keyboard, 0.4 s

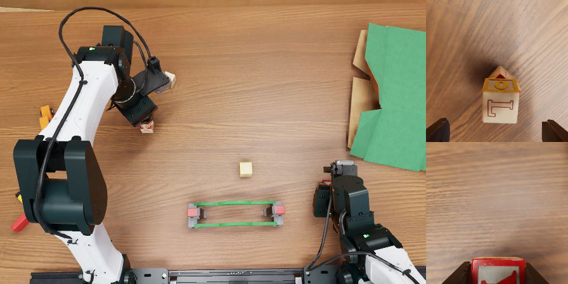R 265 857 181, 1 78 63, 100 0 -2, 29. L -185 782 351, 8 99 8, 65 1 -76, 59. Camera 882, -1 94 33, 100 1 0

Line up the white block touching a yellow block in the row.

R> x17 L> f26 s2 x1
